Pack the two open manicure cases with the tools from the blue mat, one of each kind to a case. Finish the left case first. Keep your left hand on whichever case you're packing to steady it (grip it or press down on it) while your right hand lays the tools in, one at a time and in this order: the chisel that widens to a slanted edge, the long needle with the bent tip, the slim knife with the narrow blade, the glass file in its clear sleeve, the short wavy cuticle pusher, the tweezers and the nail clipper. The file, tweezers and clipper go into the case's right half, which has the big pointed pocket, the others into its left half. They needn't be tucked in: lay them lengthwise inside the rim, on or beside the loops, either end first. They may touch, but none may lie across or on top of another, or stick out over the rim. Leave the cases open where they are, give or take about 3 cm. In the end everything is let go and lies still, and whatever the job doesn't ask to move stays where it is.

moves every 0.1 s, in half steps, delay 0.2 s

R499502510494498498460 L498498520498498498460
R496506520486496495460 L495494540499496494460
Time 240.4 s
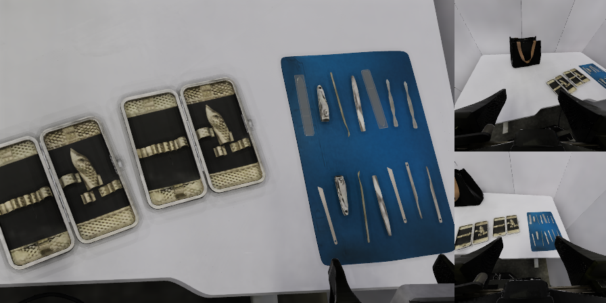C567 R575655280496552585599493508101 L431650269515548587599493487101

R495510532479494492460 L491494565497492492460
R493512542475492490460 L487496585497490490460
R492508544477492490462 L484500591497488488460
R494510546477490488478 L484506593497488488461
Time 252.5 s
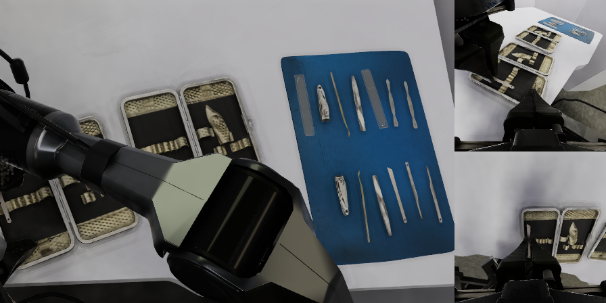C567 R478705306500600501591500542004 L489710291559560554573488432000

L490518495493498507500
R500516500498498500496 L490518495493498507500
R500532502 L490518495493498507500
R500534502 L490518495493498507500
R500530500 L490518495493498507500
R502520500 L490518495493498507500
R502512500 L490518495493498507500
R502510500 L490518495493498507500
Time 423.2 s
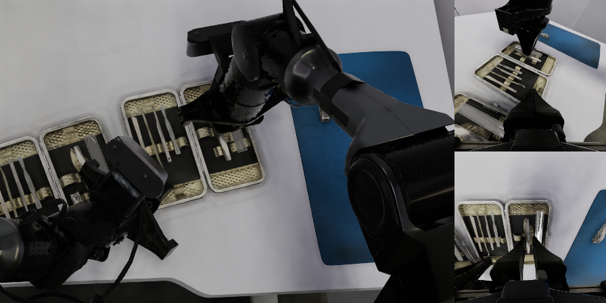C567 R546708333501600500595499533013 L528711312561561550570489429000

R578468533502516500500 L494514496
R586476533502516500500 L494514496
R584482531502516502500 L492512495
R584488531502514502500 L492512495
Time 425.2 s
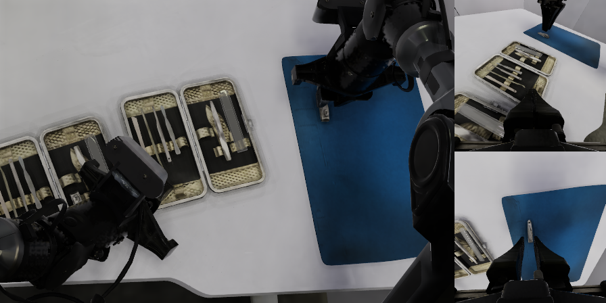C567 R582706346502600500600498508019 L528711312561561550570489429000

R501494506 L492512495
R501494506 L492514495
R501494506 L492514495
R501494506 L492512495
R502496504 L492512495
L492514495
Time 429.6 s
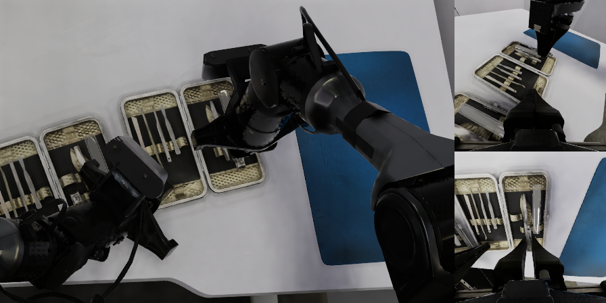C567 R549706324501600499595500530009 L528711312561561550570489429000

R484494495 L492514495
R486496497 L492514495
R484498497 L494514496
R484498497 L492512495
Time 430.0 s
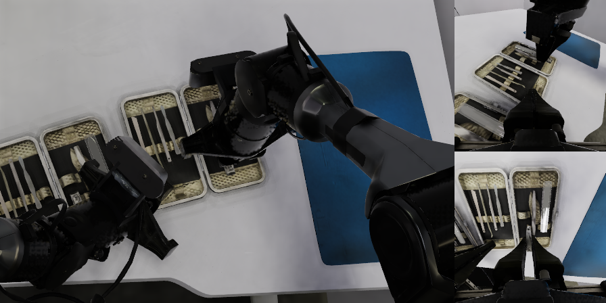C567 R546706322501600499595500531009 L528711312561561550570489429000

R490498497 L492512495
R496496500 L492514495
R498494502 L494512496
R498494504 L492512495
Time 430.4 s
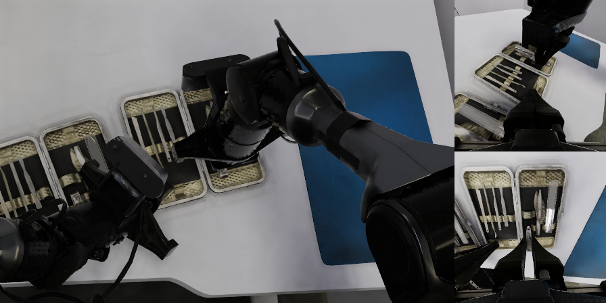C567 R544707321501600500595500531009 L528711312561561550570489429000

R498494504 L492512495
R498494504 L492512495
R498494504 L492514495
R500494504 L492514495
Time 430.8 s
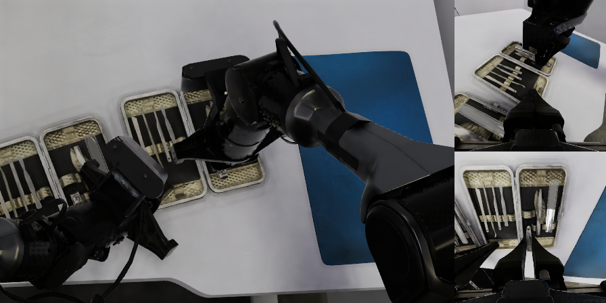C567 R544707320501600500595499532009 L528711312561561550570489429000

R500496504 L492512495
R500496504 L492512495
L492512495
L492514495
L492512495
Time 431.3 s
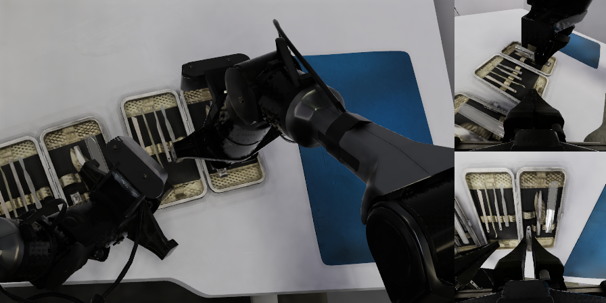C567 R544706321501600501595499532009 L528711312561561550570489429000

L492512495
L492514495
R500512500 L492514495
R500524500 L494512496
R502526500 L492512495
R502526496 L492514495
R505520492 L492512495
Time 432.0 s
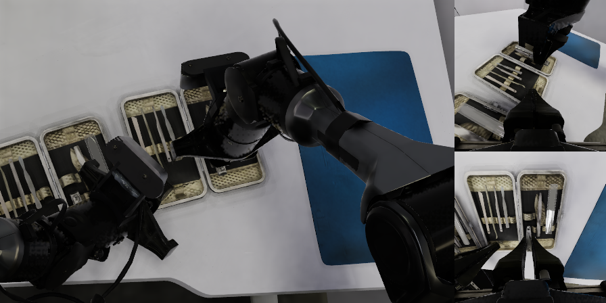C567 R543707322500600502595499532009 L528711312561561550570489429000

R505516490 L492512495
R505514490 L492514495
R505514490 L492512495
R505514492496498500514 L494512496
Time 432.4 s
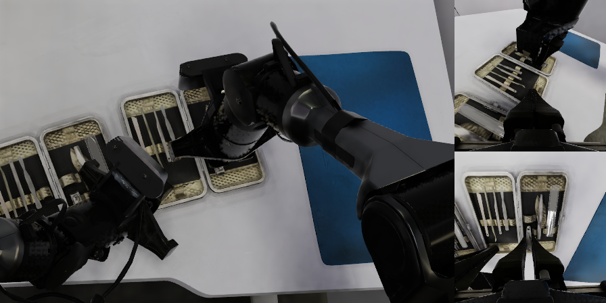C567 R543708322500600502595499532009 L528711312561561550570489429000

R503512492496498500507 L494512496
R502508496 L492512495
R502504498 L492514495
R500492500 L492514495
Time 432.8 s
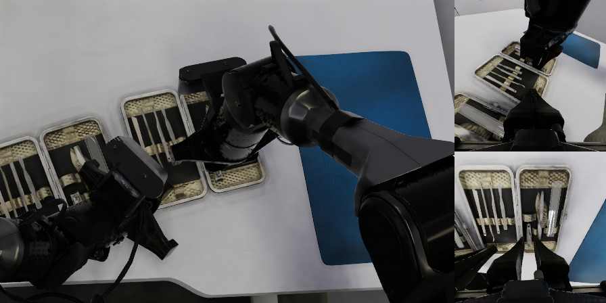C567 R544710321501600501595499533017 L528711312561561550570489429000

R500482500 L492512495
R500468500 L492512495
R500456502 L494512496
R502436502502502500524 L492514495
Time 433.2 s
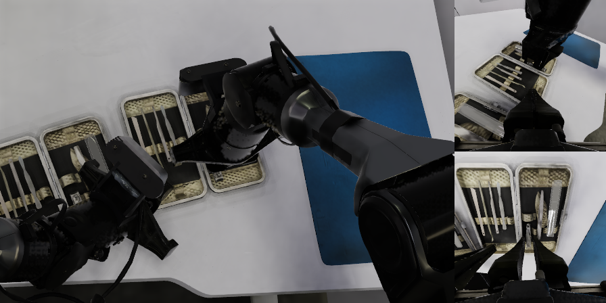C567 R544709321501600500594499533016 L528711312561561550570489429000

R504424504502502502524 L492512495
R522410504500502502513 L500484502
R540402505 L507454507
R558428505 L506444504
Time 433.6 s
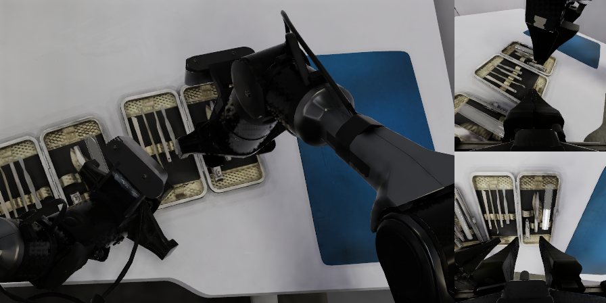C567 R545701321501600501594499533039 L528711312561561550570488429000

R568458504 L503434506
R556482503 L498408504504498494540
R540490501500498500500 L494384503509498491540
R524492496 L492378503511498489530
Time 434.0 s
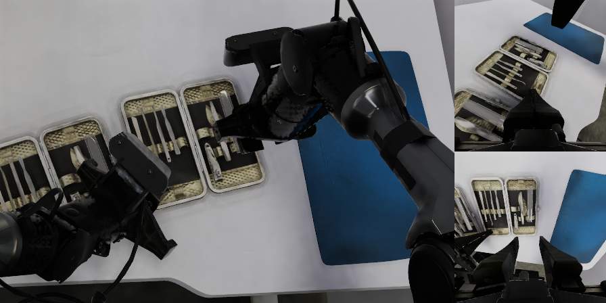C567 R554691323501600501595499532040 L527710310557569546570489429005

R512492495 L480402494509498489510
R506492497 L473428488509498491500
R502494496 L471444486509498491500
R500494496 L477448488509498491500
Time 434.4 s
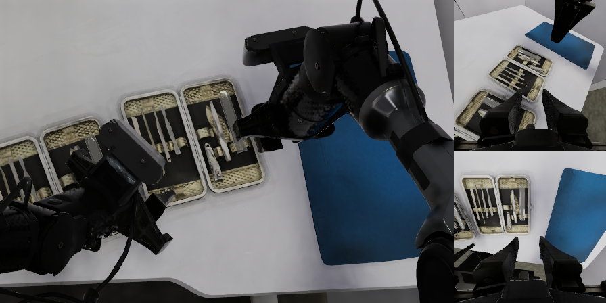C567 R559691323501600501595499533040 L523699309557568546570489430039

R500494496 L486446495511498489500
R500494496 L492442499513498487500
R500494496 L500444504513500487500
R500496496 L501444506513500487500
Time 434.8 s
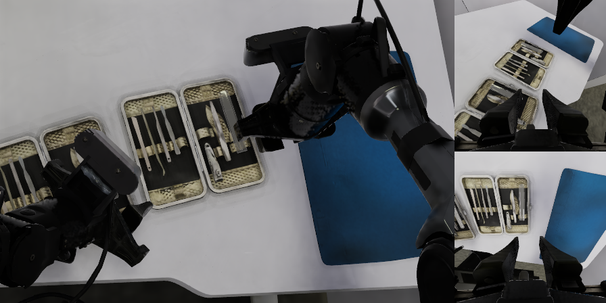C567 R559691323501600501594499533040 L517699305555570545571489430039

L501444506513498487500
L499446506513498487500
L498448506513498487500
L503448508513498485500
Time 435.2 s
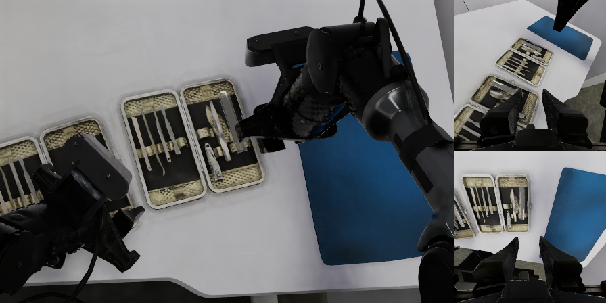C567 R559690323501600501594499533040 L515699304556570544570488430039

L509446513515498485500
L513446515515498485500
L515446517515498487500
L515446515513498487500
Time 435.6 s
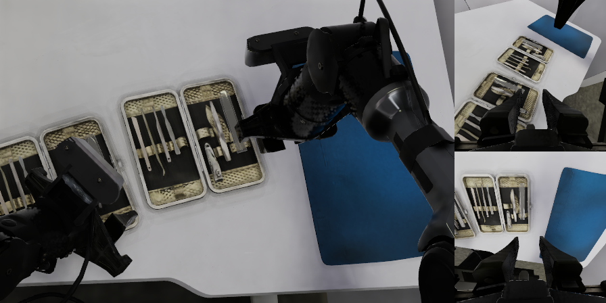C567 R559690323501600501595499533040 L513699303556570544570488430039

L515446515513498487500
L513456513511498489500
L509470509509498493500
L506484504504500496500
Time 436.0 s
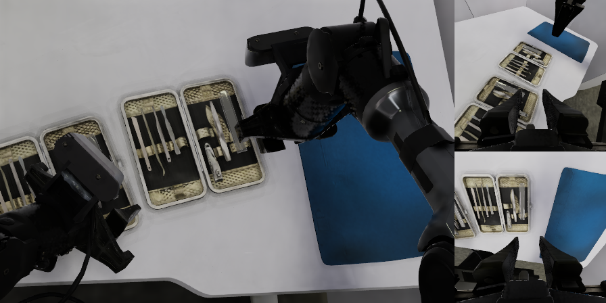C567 R559690323501600501595499533040 L514695304558567547570488430039

L504492502
L502496500
hold
hold
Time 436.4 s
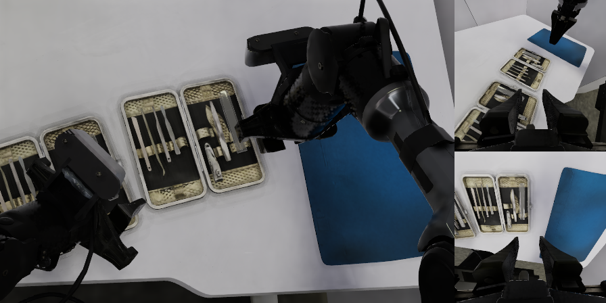C567 R559690323501600501595499533040 L515692305559564549570489430039

hold
hold
hold
hold
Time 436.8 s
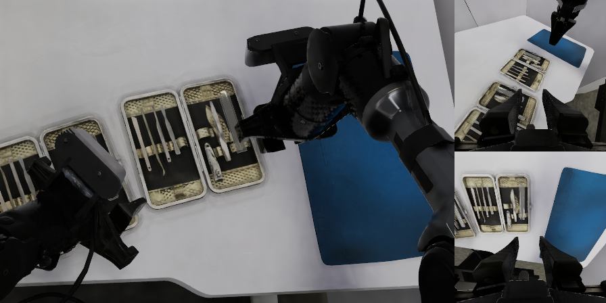C567 R559690323501600501595499533040 L515692305559564549570489429039

hold
hold
hold
hold
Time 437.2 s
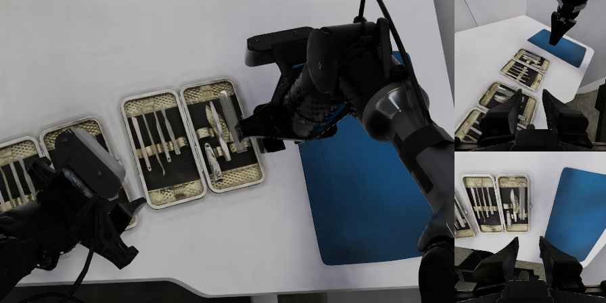C567 R559690323501600501595499533040 L515692305559564549570489430039

hold
hold
hold
hold
